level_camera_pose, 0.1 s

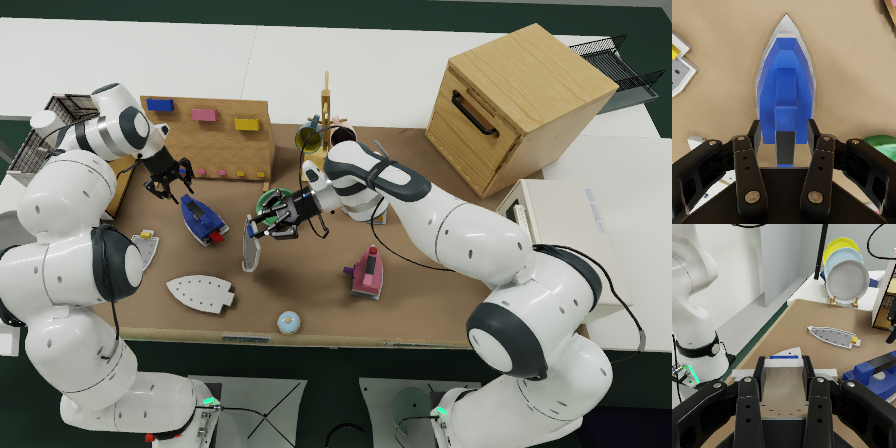R -187 798 423, -89 31 -33, -35 0 94, 36. L -447 924 598, 24 94 -24, 71 1 70, 50. Camera 1046, 1 88 48, 100 -1 0
R453700356411531467465500594036 L388731399524594476571501570050

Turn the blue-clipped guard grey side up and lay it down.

R453701356411531467465500594000 L388731399524594476571500570050
